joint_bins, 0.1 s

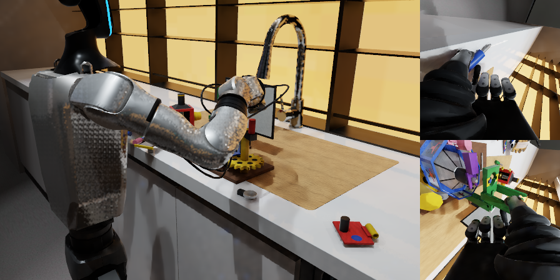R joints -50 -40 22 -1 21 37 24, 386 -25 181, -5 94 -35, -100 -2 7, 17, tips -5 -80 140, -4 -112 141, 3 -82 91, 19 -84 92, 32 -91 85. L joints -7 64 -20 -2 81 22 -48, 281 393 10, -15 57 -81, 95 32 5, 23, tips -3 84 137, -2 122 139, 6 89 85, 19 95 84, 32 100 78. Camera -221 -670 378, 60 73 -33, 77 -64 0

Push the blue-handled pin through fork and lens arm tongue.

128 128 128 128 128 128 128 0 128 128 128 128 128 128 128 128 128 128 128 128 128 128 128 128 128 128 128 128 128 128 0 129 132 127 129 125 127 128 128 128 128 128 128 128 128 128
